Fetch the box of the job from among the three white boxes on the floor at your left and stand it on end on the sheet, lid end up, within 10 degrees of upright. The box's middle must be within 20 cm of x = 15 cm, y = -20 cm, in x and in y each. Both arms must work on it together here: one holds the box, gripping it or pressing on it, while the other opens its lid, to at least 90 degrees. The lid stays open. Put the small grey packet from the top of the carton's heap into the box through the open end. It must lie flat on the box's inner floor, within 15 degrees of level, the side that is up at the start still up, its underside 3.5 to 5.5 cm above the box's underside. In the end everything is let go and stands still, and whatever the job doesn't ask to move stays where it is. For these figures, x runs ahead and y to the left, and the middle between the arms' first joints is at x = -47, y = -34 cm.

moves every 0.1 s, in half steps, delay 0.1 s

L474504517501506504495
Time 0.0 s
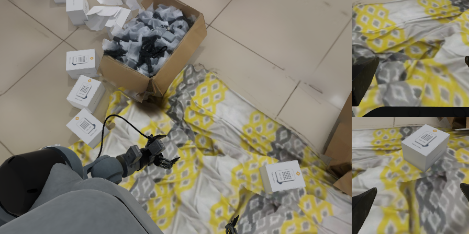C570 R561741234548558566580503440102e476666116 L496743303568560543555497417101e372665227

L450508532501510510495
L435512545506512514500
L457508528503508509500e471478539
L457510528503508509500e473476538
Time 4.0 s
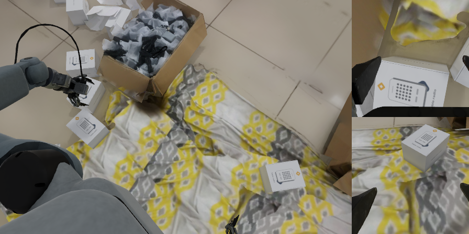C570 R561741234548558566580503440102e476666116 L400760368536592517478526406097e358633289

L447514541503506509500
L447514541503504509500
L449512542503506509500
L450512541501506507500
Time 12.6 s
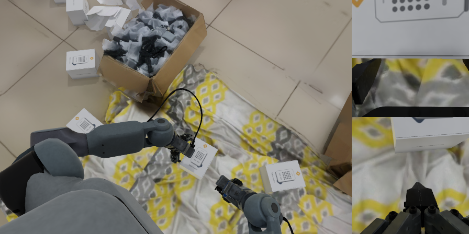C570 R541766270476591534557485580000e557683155 L510785307535594500449519416097e400688286

R503502503 L527500485499506499500
L528500483e523516486
L523500486499504499500e520516483
L518498490
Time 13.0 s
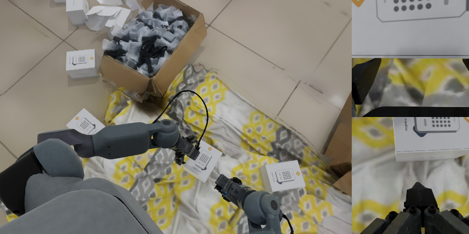C570 R541766270476591533557486581000e556684157 L515786304536593498446519418097e404691286

L514498494499504499500
L516498493
Re489508497 L516500490
Re486508497 L514500489499502501500e516512485
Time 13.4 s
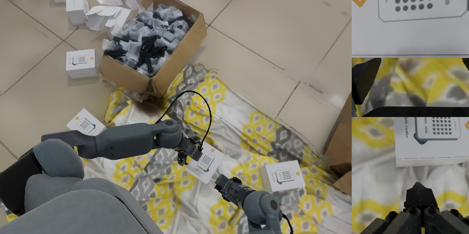C570 R541766270476592533556486581000e556684157 L518785303537593497445519419097e406692285

L510500493e513512482
L506498497
hold
hold
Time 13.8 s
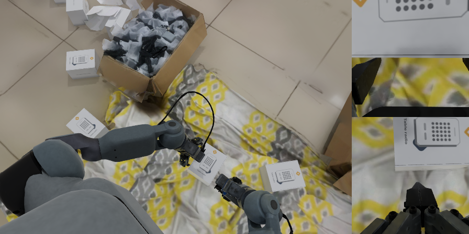C570 R541766270476592533556486581000e555685157 L520785302536593496444519419097e408693283

hold
hold
hold
hold
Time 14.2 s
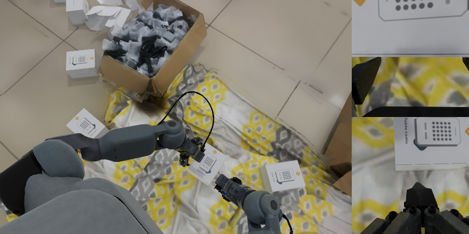C570 R541766270476592532557486581000e555685157 L520785302536593496444519419097e408693283

hold
R493528501501502501500 L497500503500500500460
R484558501 L493500504500500500460
R484558496500500503500 L493500504500500500460
R486552497501500504500 L489500500499500499460
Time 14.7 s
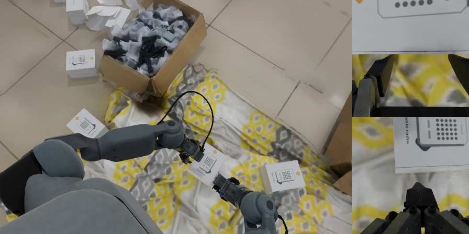C570 R539773271476591534557485581000e552687157 L519786302536593496444518419062e407693283

R490554501 L486502494497502497460
R489544497 L477504483496502496460e479500476
R493528496 L475504472494502497472e475500469
R499518501 L473506464493500496488
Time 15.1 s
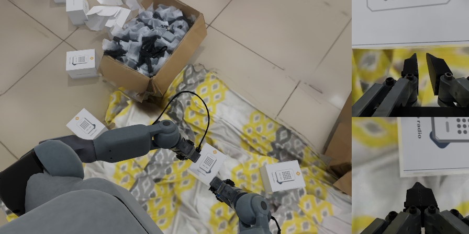C570 R537781271474590534557486581000e549689159 L516786300538592493443518420006e404692281

R497518503 L476504465493502496500
R496518501 L478506469494502497500
R496516501 L483504474494500497500
R491510506 L494502480
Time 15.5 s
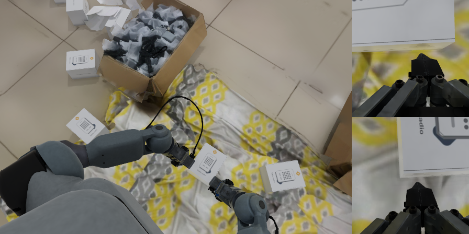C570 R537785271474590535557485581000e548690160 L511787293540591488442515420000e399692276

R487504507 L506500489
R489496508 L513494493
R493494510 L514492494
R500478514 L514478506
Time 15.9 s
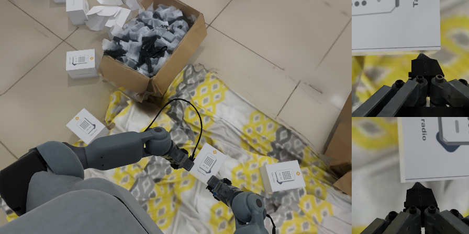C570 R535785272475590534558486580000e548690161 L511787290540591487443514419000e399692275

R504464518 L517464511
R514446531 L525448523
R520438540 L531440531
R528434551 L541436544
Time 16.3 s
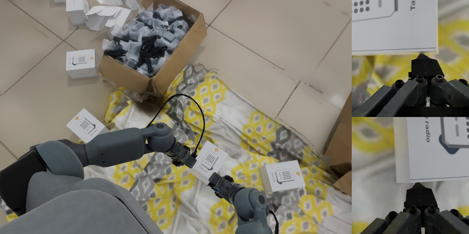C570 R536781274475591533558487581000e549690162 L513782292539591487443513419000e400691277

R532434558 L545436551
R535444564 L546446555
R535456564 L548456554
R524470547 L537472540e537508514
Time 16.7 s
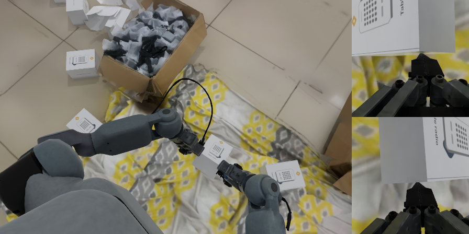C570 R545768285475591534558486581000e554688171 L521770303540591488443514419000e406692285

R525478548 L538480541e541510513
R532484555 L544486547
R524486547 L537488540
R522492543 L532494536
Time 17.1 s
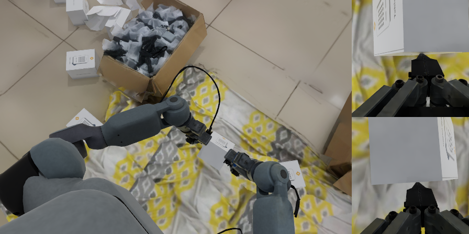C570 R550765294475591534557486581000e557687179 L527767312540591488443514419000e413693289

R525500545 L535500536
R528502548 L538504538
R522506540 L532508533
R517508534 L527510524
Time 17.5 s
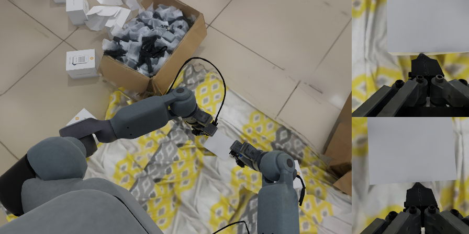C570 R557765303475591534557485581000e558685189 L533767321540591489443515419000e421693294

R514508531 L523510520
R515502513 L506506514
R516498496 L491502511499502499500
R514494489504502507500 L489502508492502491540
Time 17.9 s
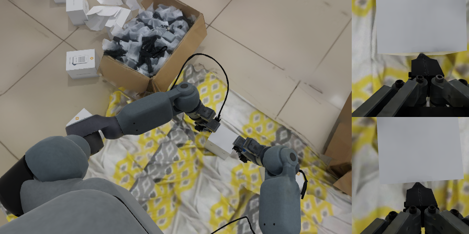C570 R560767307475590534557486581000e559684194 L536768325541590488443515419000e425692296

R513492487508502511500 L489508511486500489540e483492508
R506492486510504516500e511496472 L490514510480500486540e489494508
R500494486510504518500e509498472 L493516507477500483540
R501494487511502517500 L497516508476500481540
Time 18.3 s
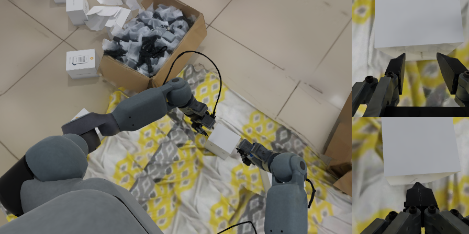C570 R561765305467585540560486579000e560684190 L535769325549584476442511419046e423691297

R500492489511504520500 L497516506476500481540
R503496492506504511500 L499512504487498490534
R504496490506504511500 L497512506487498490521
R497490491511502517500 L503508500480502483509
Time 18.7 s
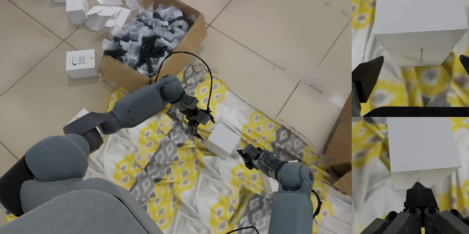C570 R560763303458578546562488577000e560684186 L535771325558573465443507418096e425692297

R503498489506502511500 L497512506485500490500
R506504492 L499512507485498490500
L504508501477500483500e535488527
L497512506486500491500e524488524
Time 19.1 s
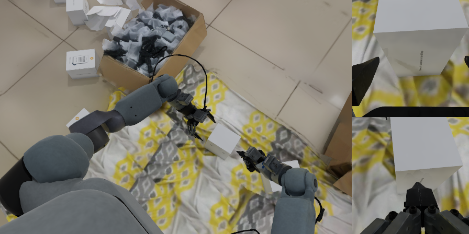C570 R560763301454574549564489576000e559685185 L536772325566561455442503419101e430691299

L490514507
hold
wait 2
R499498504 L510506496
R493496507 L520512489
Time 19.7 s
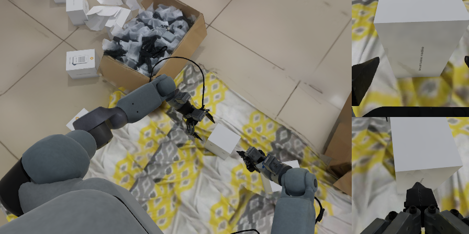C570 R560763301454574549564489576000e559685185 L535773325567558453442501418101e432690301

R491496508501498499500 L526516483
R491498508 L523518483
R494500506 L521518485
R496500504 L521518485
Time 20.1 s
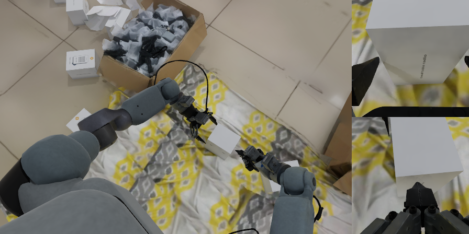C570 R559762302453574549563489577000e559685185 L540777322567558453442501419101e436691300

L513512490500500500493e513496507
L506504497500500500493e503494509
L499502501500500500486
L500500503500500500486
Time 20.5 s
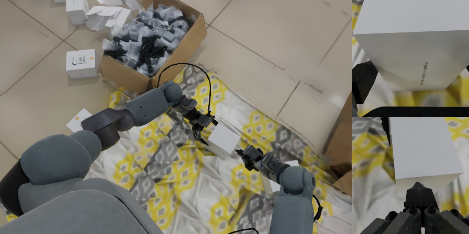C570 R559762303454574549563489577000e559685185 L542778320567558453442501419094e438691301

L500500500500500500486
L500500500500500500486
L500502500500500500493
L500500500500500500493
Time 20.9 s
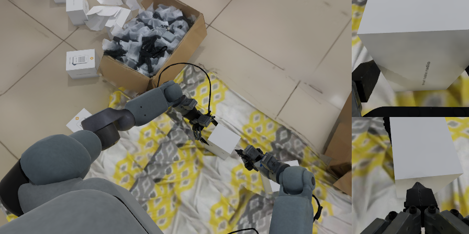C570 R559762303454574549563488577000e559685186 L542778321567558453442501419091e438690301

R494498506 L500500500499500501493
R487498510
R490492507
R496486501
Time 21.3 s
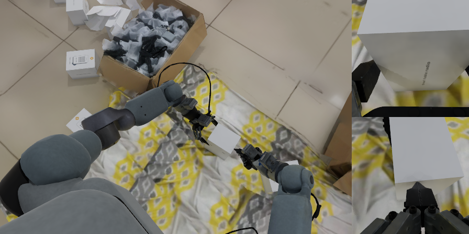C570 R558762304454574549563488577000e559685186 L542778321566558453442501419091e438690301

R496482501
R496480501
R497478503
R497476503
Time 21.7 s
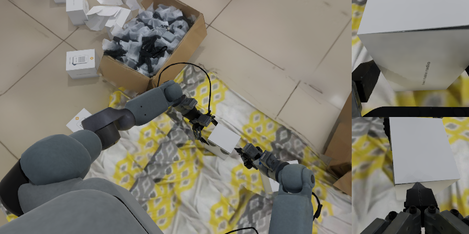C570 R558759304455574549563488577000e559685185 L542778321566558453442501419091e438690301

R500482494
R506490486
R497506480
R487520476
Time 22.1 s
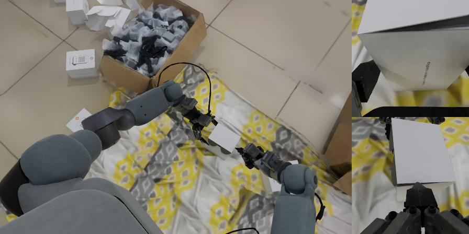C570 R558756303454574549563488577000e560685184 L542778321566558453442501419091e438690301

R476516490
R476508504
R486484511 Le493496507
R491466511 Le494496508
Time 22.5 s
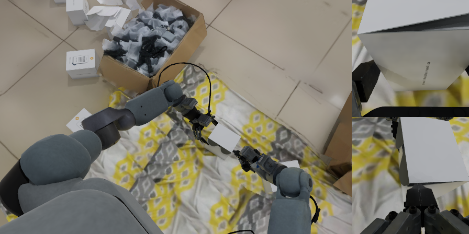C570 R554759302454574549563488577000e558686182 L542778321567558453442500419091e438690301

R503454517501504496500
R513446527504506490500
R518448535506508486500
R522452543506510486500
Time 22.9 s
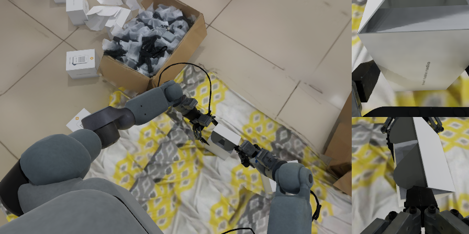C570 R554751305459576551565485574000e559685182 L542778321566558453442500419091e438690302

R527462547504510487500
R528470551503510486500
R531484551504510484500
R531494548504510484500
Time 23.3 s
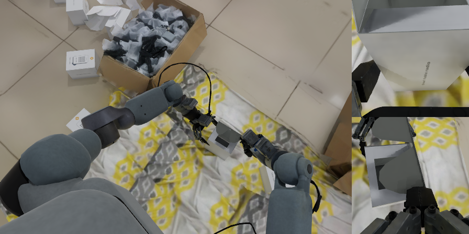C570 R560745313470578555569478569000e560685185 L542778321566558453442501419091e438690302

R532512544502512484500
R532520541502512484500e501494530
R517516523500508492500e506494517
R521504499499504496500
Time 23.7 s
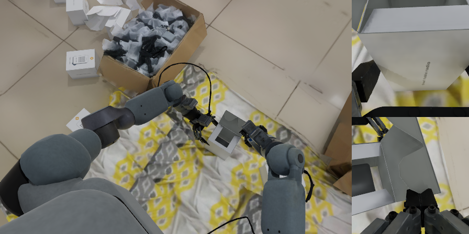C570 R566746324484579559571467563000e559684191 L542778321566558453442501419091e438690302

R530494487501504496500
R526494489
R517492486
R511492483
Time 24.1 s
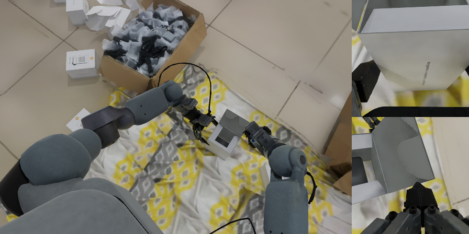C570 R570746323488579560571465561000e561683189 L542778321566558453442501419091e438690302

R514490483
R510492487
R507494487
R509494486
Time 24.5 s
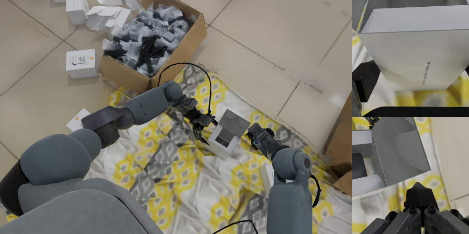C570 R572744320488579560571465561000e562683187 L542778321566558453442501419091e438690302

R509494486
R507494487 Le494496508
R504496493 Le494496508
R501500496
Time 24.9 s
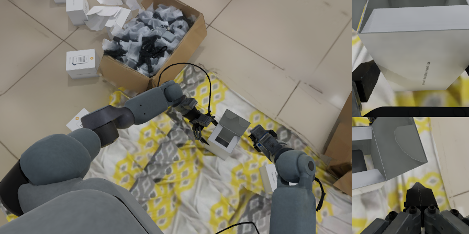C570 R574743318488579560571465561000e562682185 L542778321567558453442500419091e437689303

hold
hold
hold
hold
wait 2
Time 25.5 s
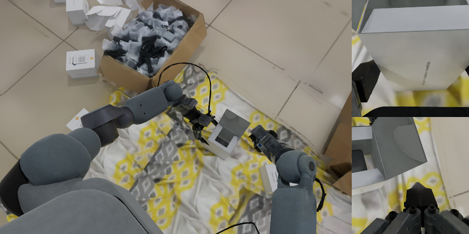C570 R574742318488579560571465561000e563682185 L542778321566558453442501419091e437689303

hold
hold
R500496469500508506540 L500502500500500500514
R500492441501516510540 L500502500500500500511
R502494451501514507540 L500500500501500499509
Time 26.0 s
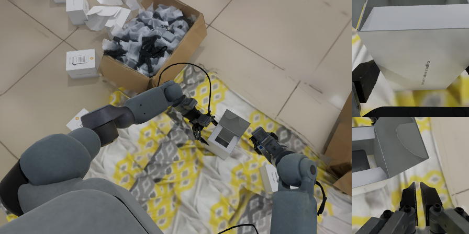C570 R574742314488579560575467558018e562683181 L542779321566558453442500419095e437689303

R496488453503514509540 L484482513
R498482443504516510540 L466470525
R502492451501512507540 L470474527
R499490453503514509533 L476472524499494501493
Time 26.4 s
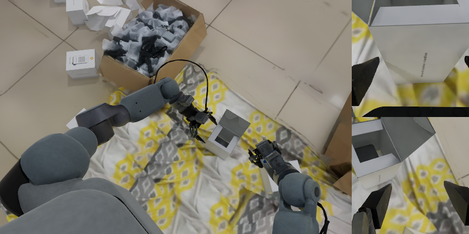C570 R574741302489578562582472549075e559685168 L538775324566558453442501419101e433688304

R500484443504518510520e464512438 L472466522497490503493
R503492449501514507508e468510450 L473474524500492503486
R499490450503512509500 L481470524501486504486
R500486441504516510500 L483460528500478508486
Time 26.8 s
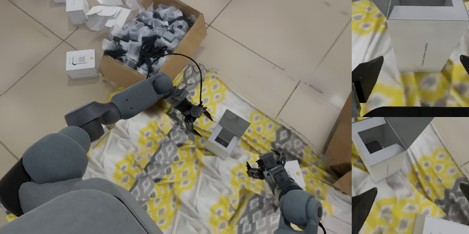C570 R574740293491576564588476541101e554686159 L533771328568559456446499416092e426687305

R503494449501514507500 L481468524500484506491e448488498
R499492450503514509500 L487464524501482504495
R500486441504518510500 L480462528499474510500
R505494448501514507500 L484466521500482506500
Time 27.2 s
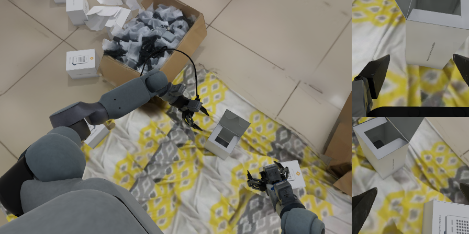C570 R574737281493574567594483529101e547686147 L529764335570564468462495408078e414686303

R500490452501514507500 L487464524501482504500
R503486441503518511500e452496452 L481460530499474510500
R500492449501512507500e459498462 L484466524500480508500
R502496479 L489460525501478507500
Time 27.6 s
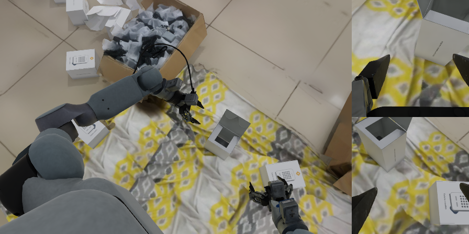C570 R575736270495573568598489519101e540684138 L526757340570568479478492403078e406684301

L480456534499470510500
L476444541500468511500
L477442542500468511500
L479444538500468511500
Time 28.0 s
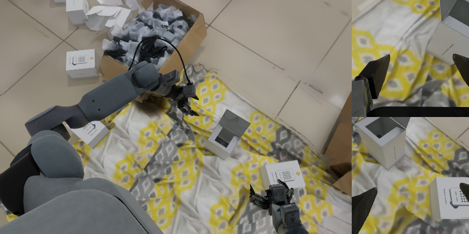C570 R575735268496573569598489518101e538684136 L522750347567574491498490401078e401683298

L479446541501466510500
L479448544501468510500
L457464551501468518500e440334624
L466478534500480514500e470380583
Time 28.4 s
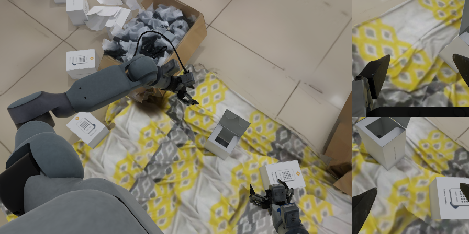C570 R575735268496573569598489518101e538684136 L518738357562578508524490404078e392670307

L466486539501484513500e487424549
L467486552500482511500
L473484555500482508500
L471484562501482507500
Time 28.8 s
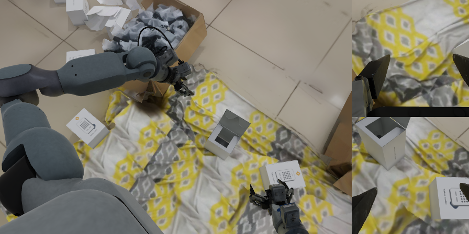C570 R575735268496573569598489518101e538684136 L511735365554583515539492408078e389653319

Re491508506 L467488563500482506500
Re489508506 L464486569501482507500
L464488569500482508500e508452528
L466486571500482508500e511452528
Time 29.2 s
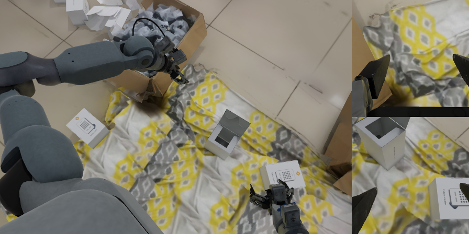C570 R575735268496573569598489518101e537685137 L505732378547586521551493414078e389645323

L464486572501480507500
L466486571501480507500
L466486568500482508500e518458524
L464484572500482508500
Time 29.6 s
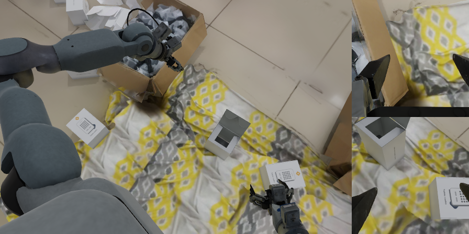C570 R575735268496573569598489518101e537685137 L498730390539588526562495422078e392638328

L464484575501480507500
L464488575501480507500
L467490569501484507500
L471498571500486506500
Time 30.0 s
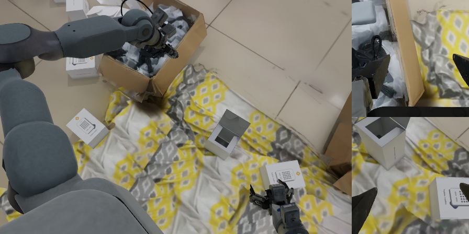C570 R575735268496573569598489518101e537685137 L492728404531590531572499431078e396631332

L474506573501488504500
Re490508507 L478508564501492504500
Re489508506 L481516561
L485522562
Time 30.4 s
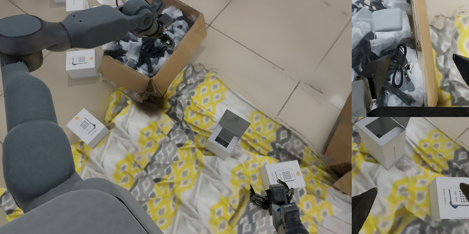C570 R575735268496573569598489518101e536686137 L488729416527591532576501435078e403629336

L484524558
L488512537
L490508530e524488510
L496510530e530486513
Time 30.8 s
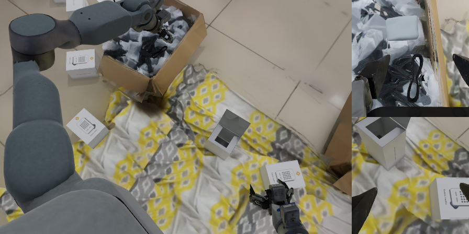C570 R575735268496573569598489518101e536686137 L486733425526591532576501435078e409630338

L491510531
L493508527
Re489508506 L494506523
Re487508507 L497506517
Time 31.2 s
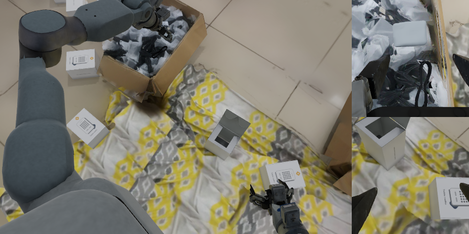C570 R575735268496573569598489518101e535686138 L485735430526591532576501435078e414629340

L496506516
L497506517e521488507
L496508516e524486507
L493502513
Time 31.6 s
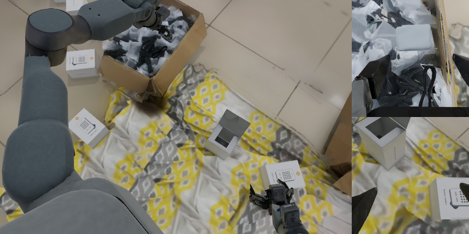C570 R575735268496573569598489518101e534687138 L485737432526591532576501436078e417629341

L496500507
L501498504
L504498501
hold
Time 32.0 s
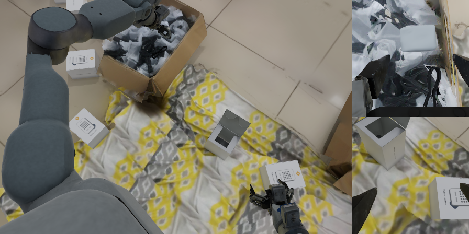C570 R575735268496573569598489518101e534687138 L484737434526591533577502436078e419629341

hold
L508518511500496500500
L514538520
L513548518500496500500
L503548523500494500500
